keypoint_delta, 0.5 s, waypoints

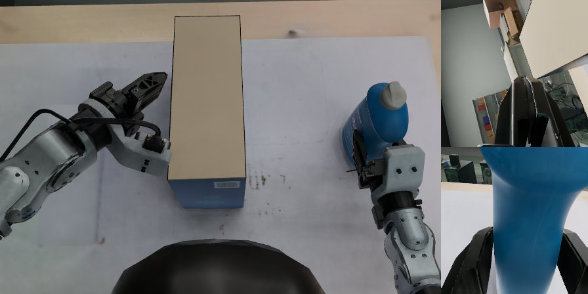R 232 703 275, -12 17 98, 99 0 12, 46. L -77 563 294, 61 32 72, -33 93 -13, 0. Camera 784, 0 94 34, 100 0 0

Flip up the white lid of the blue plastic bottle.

R500480502544501506455501495 L499489502502506495500506498
